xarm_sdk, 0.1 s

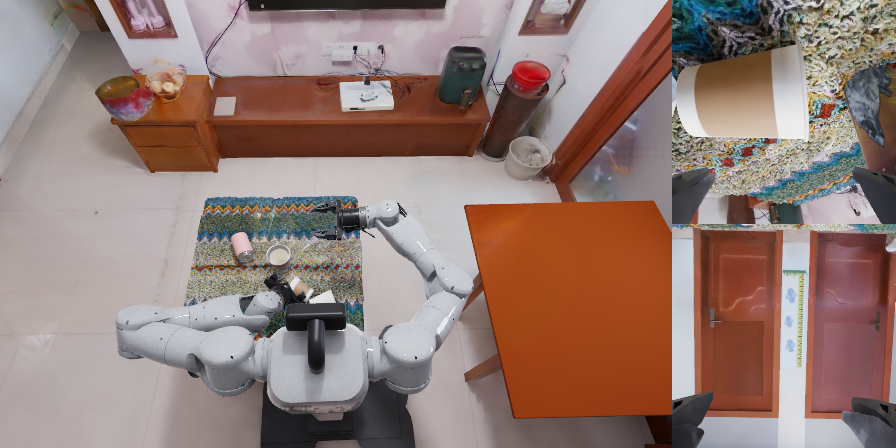R 482 34 294, 0 99 -13, -100 0 0, 77. L 326 114 109, 62 -27 -74, 57 80 18, 78. Camera -163 -47 1362, 51 0 -86, -1 -100 -1
right.set_servo_cartesian([481.9, 34.1, 294.1, -178.5, 82.8, -88.7])
right.set_gripper_position(829)
left.set_servo_cartesian([325.9, 113.7, 109.3, 166.1, 40.5, 135.4])
left.set_gripper_position(840)

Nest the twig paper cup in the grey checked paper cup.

right.set_servo_cartesian([481.9, 34.2, 294.4, -178.8, 82.8, -89.0])
right.set_gripper_position(849)
left.set_servo_cartesian([317.3, 87.9, 113.3, 165.3, 33.0, 131.5])
left.set_gripper_position(850)
